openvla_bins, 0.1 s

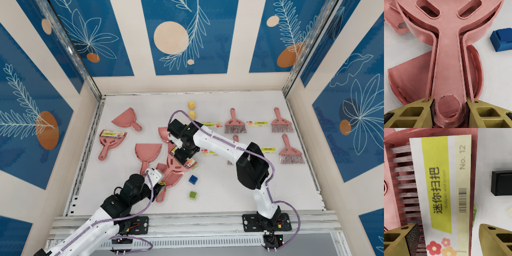R -28 135 964, -13 51 85, 68 -58 45, 53. L -142 240 934, 55 -17 82, 74 55 -38, 23. Camera 974, -1 -55 -84

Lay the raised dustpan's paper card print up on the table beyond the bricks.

128 128 128 128 128 127 147 128 128 128 128 128 128 0
